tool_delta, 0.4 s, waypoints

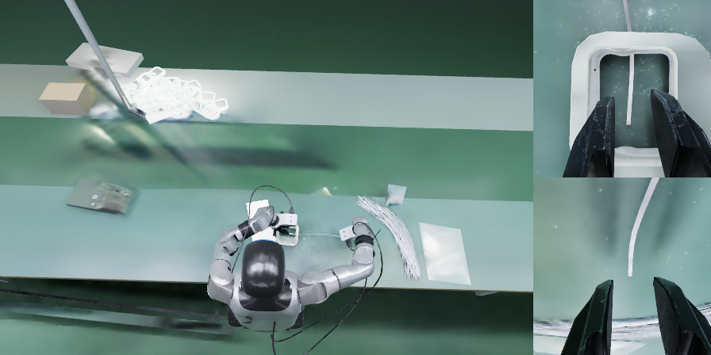R 434 1158 403, 38 92 4, -11 0 99, 24. L 105 1158 430, 56 83 -7, -10 -2 -99, 21. Camera 1191, 1 86 51, 100 -1 0

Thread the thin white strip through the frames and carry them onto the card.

R507499526499498499496 L482499524501499501499
